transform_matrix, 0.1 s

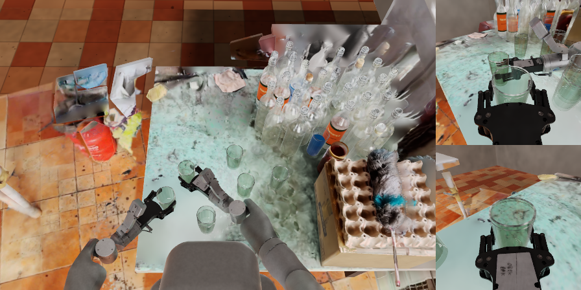R 534 90 59, 67 73 -16, 74 -68 1, 58. L 409 161 128, 74 -65 -14, -66 -75 -1, 62. Camera -32 4 1272, 50 -2 -87, -2 -100 2
right matrix: 0.102 0.735 0.670 0.534 0.119 -0.678 0.725 0.090 0.988 0.005 -0.157 0.059; gripper: 0.058
left matrix: 0.101 -0.660 0.744 0.409 -0.105 -0.751 -0.652 0.161 0.989 -0.012 -0.145 0.128; gripper: 0.062

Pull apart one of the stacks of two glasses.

right matrix: 0.103 0.734 0.671 0.534 0.117 -0.679 0.725 0.090 0.988 0.004 -0.156 0.059; gripper: 0.044
left matrix: 0.120 -0.653 0.748 0.400 -0.103 -0.757 -0.645 0.164 0.987 0.001 -0.158 0.096; gripper: 0.047
